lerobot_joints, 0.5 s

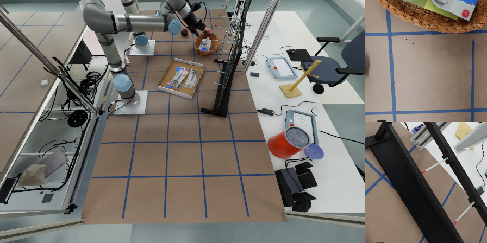R joints 114 -87 99 -141 -111 -27, 575 -85 394, 67 -11 -73, 48 -68 55, 88. L joints -74 -84 -94 -92 90 16, 469 371 354, 0 0 -100, 0 -100 0, 87. Camera 433 -1113 997, -1 48 -87, 100 -1 -1
{"right_j1.pos": 114.0, "right_j2.pos": -87.1, "right_j3.pos": 99.4, "right_j4.pos": -140.7, "right_j5.pos": -111.4, "right_j6.pos": -27.3, "right_grip.pos": 100, "left_j1.pos": -73.7, "left_j2.pos": -83.9, "left_j3.pos": -94.4, "left_j4.pos": -91.7, "left_j5.pos": 90.0, "left_j6.pos": 15.9, "left_grip.pos": 100}

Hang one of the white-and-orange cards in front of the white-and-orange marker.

{"right_j1.pos": 108.8, "right_j2.pos": -99.2, "right_j3.pos": 103.3, "right_j4.pos": -107.2, "right_j5.pos": -95.5, "right_j6.pos": -44.7, "right_grip.pos": 100, "left_j1.pos": -73.7, "left_j2.pos": -83.9, "left_j3.pos": -94.4, "left_j4.pos": -91.7, "left_j5.pos": 90.0, "left_j6.pos": 15.9, "left_grip.pos": 100}
